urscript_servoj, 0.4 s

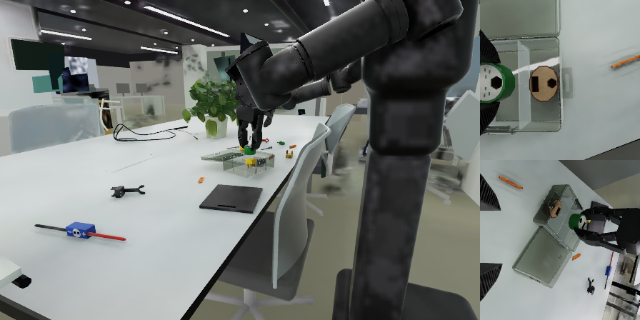R joints -49 -54 55 -56 -38 -32 84, 475 -280 129, -1 87 -50, 97 14 22, 55. L joints -66 17 -83 -104 -35 61 -96, 415 -20 84, 4 -3 -100, -92 39 -5, 41. Camera 89 833 297, 38 -89 -28, -92 -39 -1
servoj([-0.8474, -0.9462, 0.9603, -0.9778, -0.6653, -0.5663, 1.4705]) # right
rq_move(106) # right
servoj([-1.1586, 0.3032, -1.4473, -1.8226, -0.6121, 1.0574, -1.6836]) # left
rq_move(145) # left

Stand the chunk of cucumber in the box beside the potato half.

servoj([-0.8483, -0.9488, 0.9619, -0.9790, -0.6653, -0.5663, 1.4681]) # right
rq_move(105) # right
servoj([-1.2151, 0.2829, -1.4907, -1.7818, -0.5495, 1.1156, -1.6917]) # left
rq_move(177) # left
